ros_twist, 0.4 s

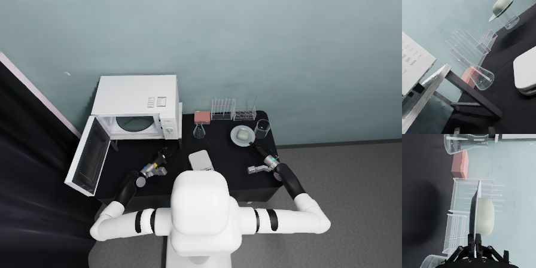R 494 -306 146, 80 57 -17, 14 10 98, 3. L 464 222 96, 79 -59 -17, -51 -48 -72, 46. Camera -133 32 1368, 50 -2 -87, -1 -100 1

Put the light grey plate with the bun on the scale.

right_twist: {linear: {x: -0.051, y: 0.104, z: -0.029}, angular: {x: 0.00, y: 0.01, z: 0.34}}
right_gripper: {position: 0.000}
left_twist: {linear: {x: -0.048, y: -0.028, z: -0.005}, angular: {x: 0.27, y: -0.19, z: -0.31}}
left_gripper: {position: 0.040}
